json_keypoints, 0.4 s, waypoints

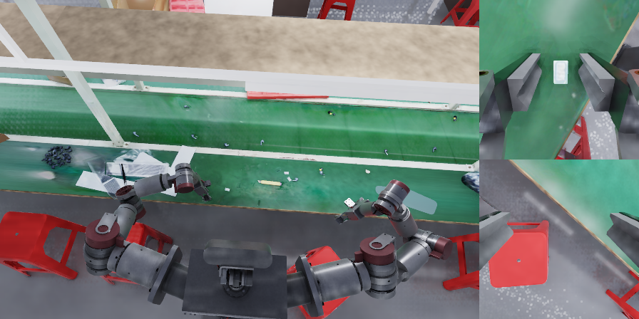R 317 -457 156, 29 3 -96, 62 -76 17, 83. L 409 185 19, 9 -19 -98, -90 -44 0, 37. Camera -141 -7 1375, 49 3 -87, 7 -100 1
{"right": {"points": [281.7, -461.4, 270.3, 285.0, -418.3, 147.1, 349.0, -496.6, 164.2]}, "left": {"points": [398.1, 208.2, 136.4, 383.8, 172.8, 19.2, 434.5, 198.0, 19.1]}}

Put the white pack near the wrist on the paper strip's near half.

{"right": {"points": [281.7, -461.6, 270.3, 285.1, -418.6, 147.1, 349.1, -496.8, 164.3]}, "left": {"points": [396.6, 208.1, 132.5, 382.4, 173.3, 15.0, 432.9, 198.8, 15.0]}}
